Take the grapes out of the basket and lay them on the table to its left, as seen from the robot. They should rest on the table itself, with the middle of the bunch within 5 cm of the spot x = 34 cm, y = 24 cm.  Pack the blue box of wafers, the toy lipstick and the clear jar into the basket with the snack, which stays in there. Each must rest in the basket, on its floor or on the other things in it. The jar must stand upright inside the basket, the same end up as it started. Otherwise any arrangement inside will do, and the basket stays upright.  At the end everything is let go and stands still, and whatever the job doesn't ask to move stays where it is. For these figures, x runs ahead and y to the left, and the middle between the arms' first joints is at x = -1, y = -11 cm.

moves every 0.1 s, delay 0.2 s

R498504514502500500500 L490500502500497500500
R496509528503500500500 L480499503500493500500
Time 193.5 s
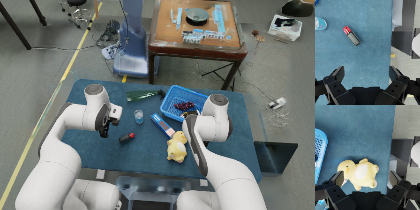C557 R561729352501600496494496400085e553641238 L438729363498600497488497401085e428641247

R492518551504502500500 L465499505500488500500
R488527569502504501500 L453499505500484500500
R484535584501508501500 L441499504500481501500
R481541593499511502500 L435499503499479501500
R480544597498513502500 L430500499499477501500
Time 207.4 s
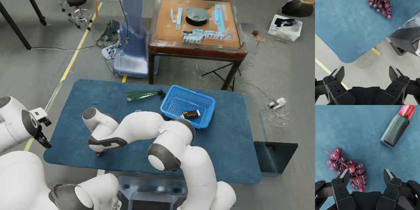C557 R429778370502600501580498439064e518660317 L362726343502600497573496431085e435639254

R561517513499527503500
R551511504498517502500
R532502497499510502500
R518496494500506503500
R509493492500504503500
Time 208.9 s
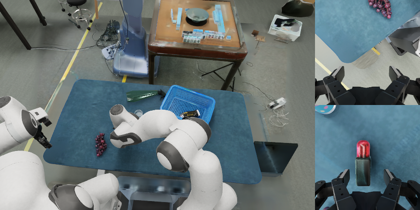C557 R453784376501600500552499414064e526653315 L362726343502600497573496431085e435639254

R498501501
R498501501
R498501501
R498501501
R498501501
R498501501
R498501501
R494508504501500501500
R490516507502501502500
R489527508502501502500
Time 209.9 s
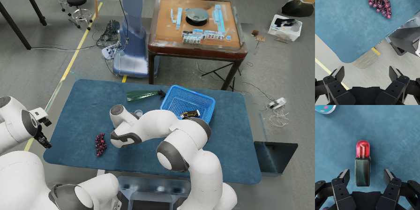C557 R453784376500600500552500415064e526654315 L362726343502600496573496431085e435639254

R490537508
R493538506
R496535505
R498523504501501498500
R499512503
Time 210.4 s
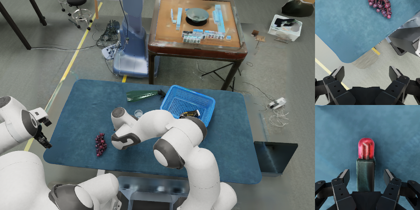C557 R451794376497600500552501415064e523657318 L362726343502600496573496431085e435639254

R499504504502501498500
R499501504502501498500
R499501503502501498460
R500502503502501498460
R500502502502501497460
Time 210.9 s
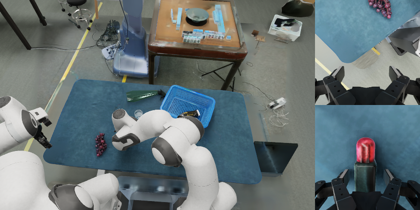C557 R451797376498600499552500415060e522660320 L362726343502600496573496431085e435639254

R501502502501501497460
R501502502501501498460
R501502501500501498467
R506493499499500497467
R509483496497500496467
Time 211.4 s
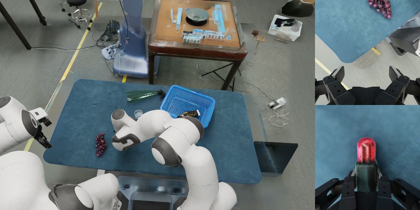C557 R450797377499600500551501414033e522660320 L362726343502600496573496431085e435639254

R510469497497501497490
R511456499498501498490
R507452501500502501490
R503455502500502503490
R503468497499501503490
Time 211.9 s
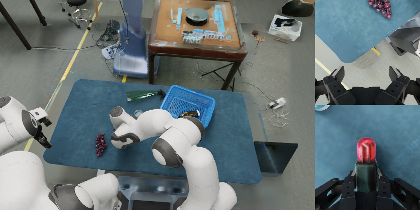C557 R453790379503600500550499414032e523658319 L362726343502600496573496431085e435639254

R504480493498501502490
R504489490497500502490
R504493488497500502490
R504494488497500502490
R504494488497500502490
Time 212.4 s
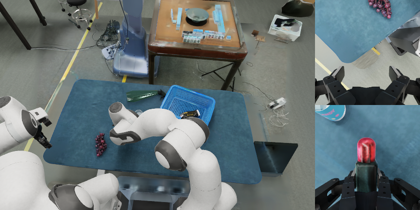C557 R452784381502600503549501413032e525654316 L362726343502600496573496431085e435639254

R505493490497500501490
R505493494
R504495497
R502497499
hold
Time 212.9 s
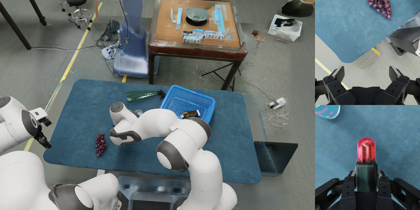C557 R453782378500600500549500413032e526653315 L362726343502600496573496431085e435639254

hold
R499502500
R499502501
R499502501
R499502501
R499502501
R499502501
R499502501
R499502501
R502490499499500499490
R506479498498500498490
R517460506498501498490
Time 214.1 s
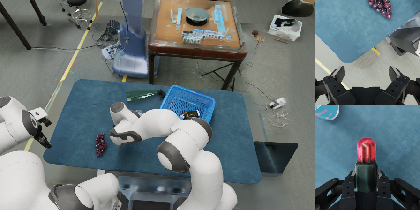C557 R454782378501600499549499413032e528651313 L362726343502600496573496431085e435639254

R526443516499503499490
R541440532500508500490
R553444542501512501490
R562459549502517501490
R566472552502520500490
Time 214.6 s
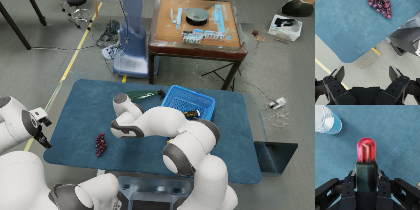C557 R464766384502600497543496410033e533647310 L362726343502600496573496431085e435639254

R567484554502524500490
R565491555502526501490
R563494556502529501490
R562496556502531500490
R561498557501531500490
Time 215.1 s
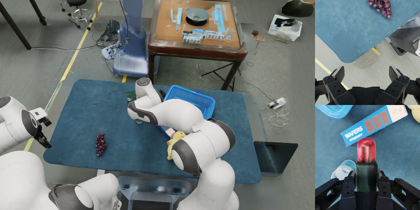C557 R492759404500600499516499401033e541645310 L362726343502600496573496431085e435639254

R561501558500531500490
R561503561500530500490
R561505563501528500490
R561510565501525500490
R560515567502522500490
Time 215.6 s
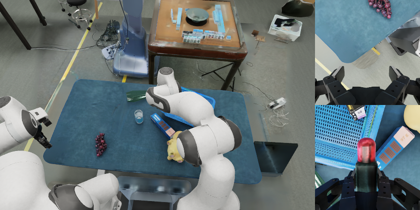C557 R519759423500600500479500402033e546649317 L362726343502600496573496431085e435639254

R558526565501516500490
R556536563501512500490
R542555552501508500490
R528570542502504500490
R512575530
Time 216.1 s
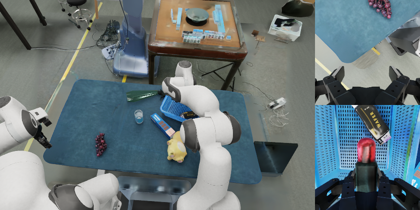C557 R544768441499600501459501409033e551659329 L362726343502600496573496431085e435639254

R502574522502500499490
R498558517
R498542515
R499521514503500499490
R499507512502500499490
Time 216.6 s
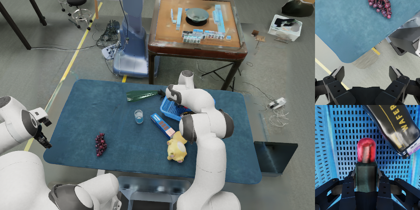C557 R547794444499600499458499409033e553672340 L362726343502600496573496431085e435639254

R499499511
R500499510
R500500508
R500501507
R500500507
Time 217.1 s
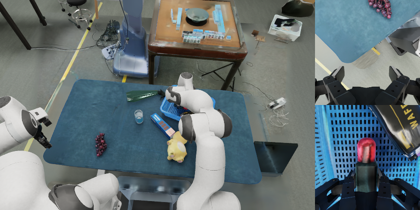C557 R547796444499600499458499409033e552675341 L362726343502600496573496431085e435639254

R500500507
R500500506501500499523
R500501506501500499523
R500501505500500499523
R501502503500500499515
R501502501500500499506
hold
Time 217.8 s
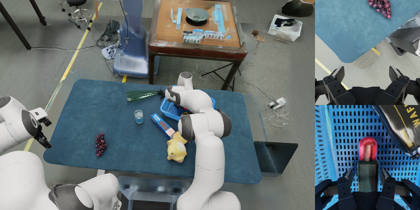C557 R547795446500600500459500409056e552675342 L362726343502600496573496431085e435639254

hold
hold
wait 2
R500488496498500500500
R500478492497500500500
R500457489496502500500
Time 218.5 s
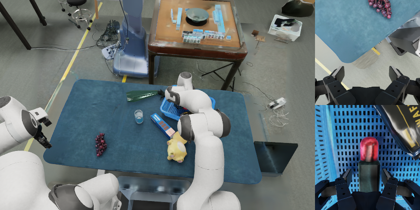C557 R547796446500600500459500409056e552675341 L362726343502600496573496431085e435639254

R499438485497503500500
R495421478498506500515
R492413470498509500515
R487418454499512500511
R484426441499514499500
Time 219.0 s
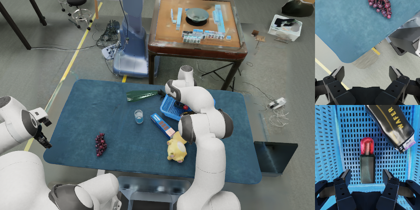C557 R546777445500600498455498411069e551667336 L362726343502600496573496431085e435639254

R480445425499516499500
R477460414499517499500
R474479408501517500500
R474491407503517500500
R474505410505516501500
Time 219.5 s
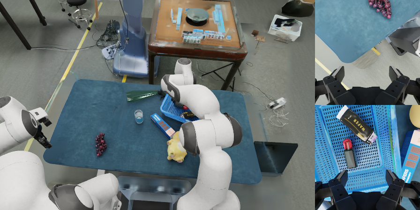C557 R535755427500600497439498421071e549650319 L362726343502600497573496431085e435639254

R474513411505515501500
R478531420505513501500
R481545428505510501500
R490555449504507501500
R497560466503504500500
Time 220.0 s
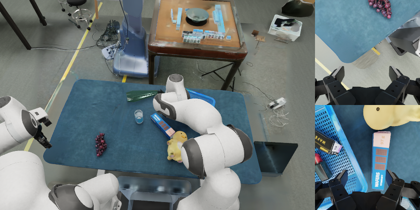C557 R523762402499600500426500433071e548641304 L362726343502600497573496431085e435639254

R503551476501502499500
R504543481498501499500
R503528486
R501515491
R500506495
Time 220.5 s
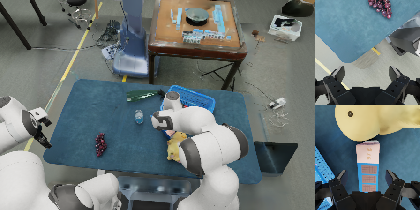C557 R522780393500600498424499435071e546642305 L362726343502600497573496431085e435639254

R500502496
R499501496
R500501495
R500501494
R501500495
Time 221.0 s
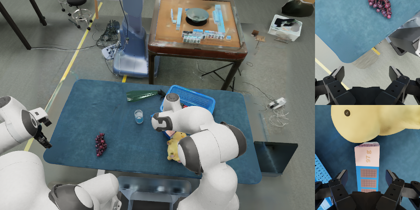C557 R522781392500600499424499436071e546643307 L362726343502600497573496431085e435639254

R502498497
R502497499
R502496500
R501497500
R501498499
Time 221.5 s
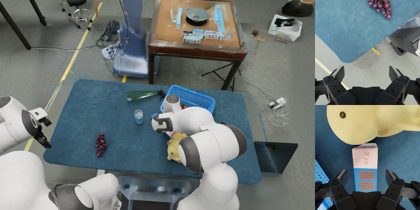C557 R522782391499600499423499436071e546643307 L362726343502600496573496431085e435638254

hold
hold
hold
hold
hold
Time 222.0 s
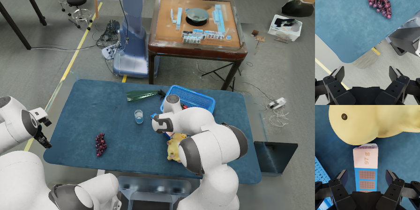C557 R522781391500600500424500435071e546643307 L362726343502600496573496431085e435638254

R499509504501499500500
R498518508503499500500
R498532509503498501500
R498545509
R498547506
R499544505
R499530504499499500500
R499518504
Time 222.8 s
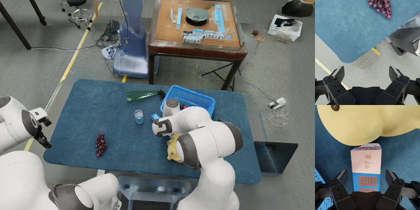C557 R522792391499600502424501435071e545646312 L362726343502600496573496431085e435638254

R499509506499499499500
R499505508
R499505507499499500460
R499505507499499500460
R499505506499499500460
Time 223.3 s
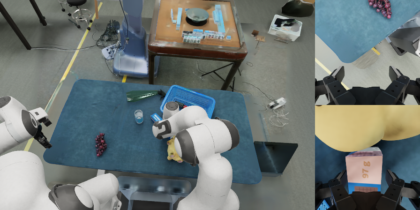C557 R523795390500600501424500434067e544648315 L362726343502600496573496431085e435638254

R499505506499499500460
R499505506499499500460
R499506505499499500460
R498496501497499499460
R497487496495499498490
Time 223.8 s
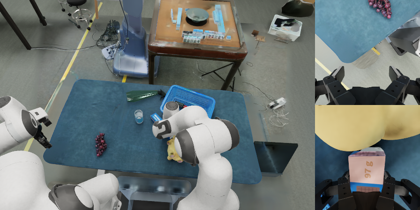C557 R523795391500600501425501434049e544648315 L362726343502600496573496431085e435638254

R495472494496500498490
R493460493497500499490
R492456497500500500490
R492456500503500501490
R495467498503501501490
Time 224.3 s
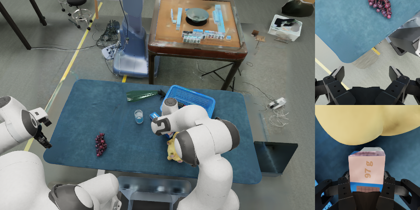C557 R521789392501600497425499434049e544647313 L362726343502600496573496431085e435638254

R497478495
R499487491
R499491490
R499492490
R499492490
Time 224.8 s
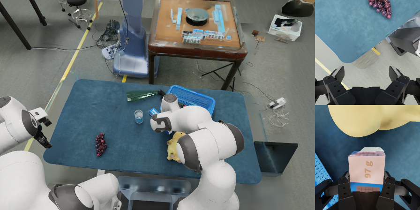C557 R520783394500600500426500433049e545644309 L362726343502600496573496431085e435638254

R500492491
R500493492
R501495494
R501497497
hold
